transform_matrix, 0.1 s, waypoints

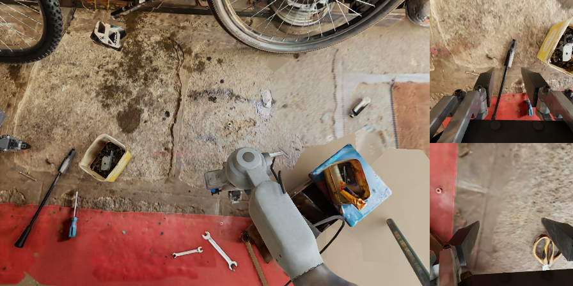R 430 -223 64, -2 7 -100, 97 23 0, 83. L 494 366 224, 14 -6 -99, -11 -99 5, 36. Camera 322 -163 1028, 25 -1 -97, 4 -100 2
right matrix: -0.233 0.972 -0.018 0.430 0.970 0.234 0.066 -0.223 0.068 -0.002 -0.998 0.064; gripper: 0.083
left matrix: 0.984 -0.108 0.143 0.494 -0.099 -0.993 -0.065 0.366 0.149 0.049 -0.988 0.224; gripper: 0.036

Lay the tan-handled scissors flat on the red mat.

right matrix: -0.232 0.973 -0.013 0.464 0.972 0.232 0.038 -0.244 0.040 -0.004 -0.999 0.060; gripper: 0.084
left matrix: 0.982 -0.116 0.149 0.495 -0.107 -0.992 -0.065 0.366 0.156 0.048 -0.987 0.225
